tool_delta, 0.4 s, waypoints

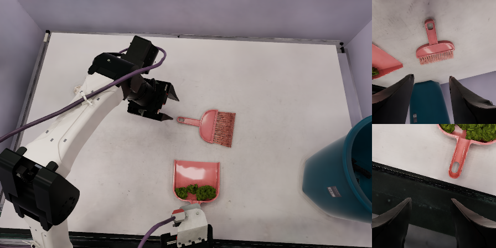R -2 628 -81, -20 83 52, 97 12 19, 54. L -43 632 273, 30 95 11, 28 -19 94, 50. Camera 763, 0 94 34, 100 -1 0

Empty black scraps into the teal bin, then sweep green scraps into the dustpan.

done
